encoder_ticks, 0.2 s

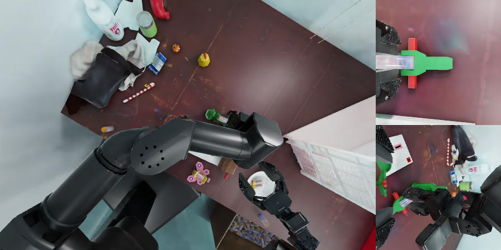R joints -28 -33 17 -111 -12 41 75, 459 -62 184, 7 87 -48, 100 -8 0, 69. L joints -92 7 -105 -61 52 75 -41, 524 98 41, -2 6 -100, -90 -44 -1, 21. Camera 406 224 778, -4 -4 -100, 77 -63 0
1728,1668,2242,783,1915,2516,2899,69,1000,2128,854,1355,2639,2907,1583,21

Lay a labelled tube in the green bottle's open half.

1728,1668,2242,783,1915,2516,2899,69,1022,2212,925,1267,2675,2898,1667,11
